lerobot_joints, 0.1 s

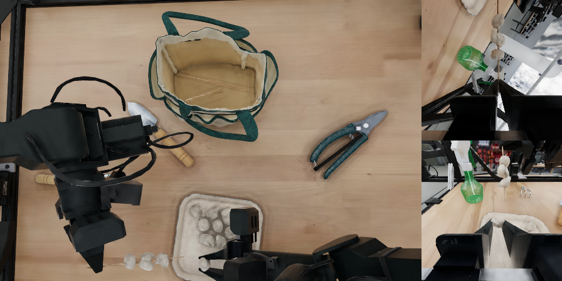R joints 19 123 57 41 17 7, -124 57 52, -1 91 -41, 100 2 1, 14. L joints 14 94 50 -63 72 -14, -109 208 155, -95 -14 -29, -18 -55 82, 1. Camera 4 -1 706, 12 8 -99, 0 -100 -8
{"right_j1.pos": 18.8, "right_j2.pos": 123.2, "right_j3.pos": 57.3, "right_j4.pos": 40.8, "right_j5.pos": 16.5, "right_j6.pos": 6.9, "right_grip.pos": 18, "left_j1.pos": 13.7, "left_j2.pos": 93.6, "left_j3.pos": 50.3, "left_j4.pos": -63.0, "left_j5.pos": 71.8, "left_j6.pos": -14.2, "left_grip.pos": 2}

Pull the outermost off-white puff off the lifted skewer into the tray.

{"right_j1.pos": 19.2, "right_j2.pos": 123.5, "right_j3.pos": 56.6, "right_j4.pos": 41.7, "right_j5.pos": 16.9, "right_j6.pos": 7.4, "right_grip.pos": 10, "left_j1.pos": 13.7, "left_j2.pos": 93.6, "left_j3.pos": 50.3, "left_j4.pos": -63.0, "left_j5.pos": 71.8, "left_j6.pos": -14.2, "left_grip.pos": 0}
